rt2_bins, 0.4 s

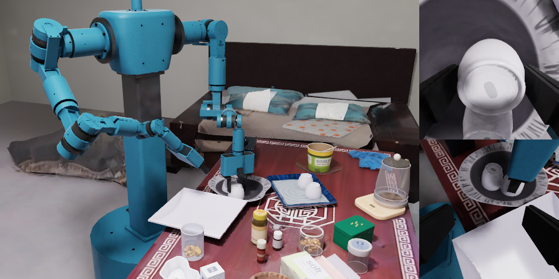R 299 68 163, 5 67 -74, 100 -7 0, 72. L 384 202 53, 4 -6 -100, -36 -93 4, 63. Base. Camera 1495 -1004 875, -68 64 -34, 69 73 0

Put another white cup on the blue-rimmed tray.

0 128 128 128 128 128 128 0 130 132 152 129 129 128 58 128 128 128
